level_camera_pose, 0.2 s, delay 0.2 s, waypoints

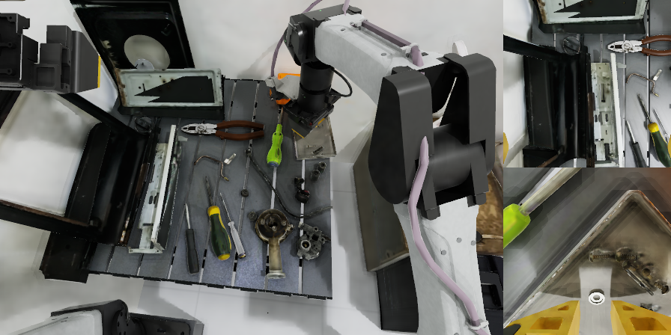R 94 534 376, 0 100 -3, 72 1 70, 17. L -253 236 254, 3 88 48, 100 1 -8, 94. Camera 558, -5 88 46, 100 6 0
R523634344500600497572501570017 L437559314503588548600501492094

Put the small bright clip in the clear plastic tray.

R515622344498600504549497587016
